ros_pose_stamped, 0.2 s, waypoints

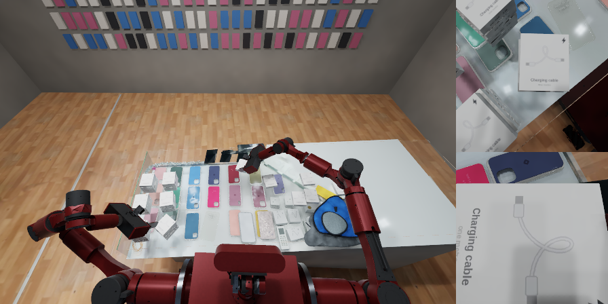R 643 -17 66, 24 55 -80, 94 -34 4, 76. L 251 399 207, 42 -29 -86, -57 -82 0, 91. Camera -65 34 1017, 65 3 -76, 3 -100 -2
right_pose: {position: {x: 0.6428, y: -0.0174, z: 0.0658}, orientation: {x: -0.774, y: -0.548, z: -0.270, w: 0.165}}
right_gripper: {position: 0.0761}
left_pose: {position: {x: 0.2513, y: 0.3994, z: 0.2071}, orientation: {x: 0.921, y: -0.288, z: 0.251, w: 0.078}}
left_gripper: {position: 0.0913}

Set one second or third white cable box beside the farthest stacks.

right_pose: {position: {x: 0.6218, y: 0.0904, z: 0.0657}, orientation: {x: -0.783, y: -0.528, z: -0.288, w: 0.159}}
right_gripper: {position: 0.0611}
left_gripper: {position: 0.0915}
